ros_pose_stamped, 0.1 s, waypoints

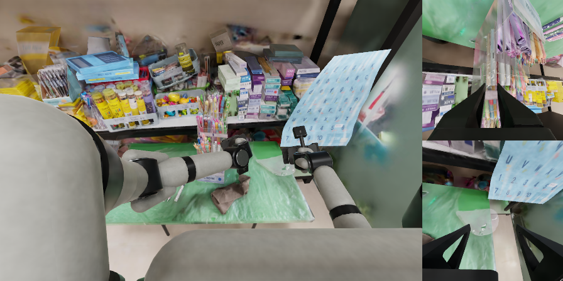R 590 -290 169, 74 -15 -65, 0 -98 22, 89. L 594 12 212, 68 34 -65, -45 89 -1, 22. Base. Camera 62 61 781, 70 2 -71, 0 -100 -2
right_pose: {position: {x: 0.5899, y: -0.2899, z: 0.1694}, orientation: {x: 0.907, y: 0.044, z: 0.405, w: 0.102}}
right_gripper: {position: 0.0894}
left_pose: {position: {x: 0.5935, y: 0.0124, z: 0.2116}, orientation: {x: -0.213, y: 0.882, z: 0.095, w: 0.409}}
left_gripper: {position: 0.0222}
base: {forward: 0.0000, left: 0.0000, turn_left: 0.000}

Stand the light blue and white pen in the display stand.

left_pose: {position: {x: 0.5833, y: 0.0096, z: 0.2177}, orientation: {x: -0.208, y: 0.884, z: 0.102, w: 0.406}}
base: {forward: -0.0005, left: 0.0003, turn_left: 0.000}
